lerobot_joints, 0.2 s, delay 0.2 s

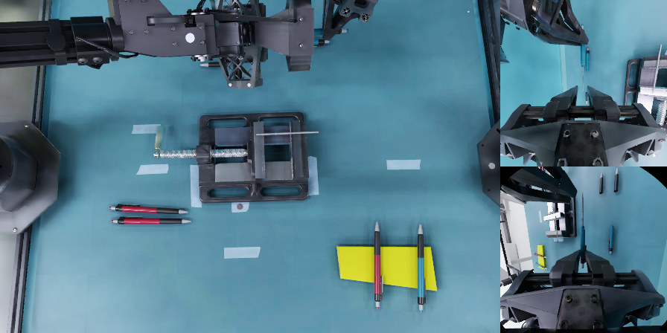R joints -48 20 5 35 77 -54, 220 -108 124, -47 34 -81, 86 0 -51, 8. L joints 15 14 8 31 43 2, 202 3 147, 46 -34 -82, -87 0 -49, 19. Camera -156 1 782, 22 3 -98, -1 -100 -4
{"right_j1.pos": -47.6, "right_j2.pos": 19.8, "right_j3.pos": 4.9, "right_j4.pos": 35.4, "right_j5.pos": 76.5, "right_j6.pos": -53.9, "right_grip.pos": 12, "left_j1.pos": 15.4, "left_j2.pos": 13.7, "left_j3.pos": 8.0, "left_j4.pos": 31.3, "left_j5.pos": 42.5, "left_j6.pos": 1.6, "left_grip.pos": 27}

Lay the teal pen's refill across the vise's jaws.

{"right_j1.pos": -47.6, "right_j2.pos": 19.8, "right_j3.pos": 4.9, "right_j4.pos": 35.4, "right_j5.pos": 76.5, "right_j6.pos": -53.9, "right_grip.pos": 0, "left_j1.pos": 16.4, "left_j2.pos": 18.7, "left_j3.pos": 6.2, "left_j4.pos": 32.7, "left_j5.pos": 39.4, "left_j6.pos": 0.2, "left_grip.pos": 28}
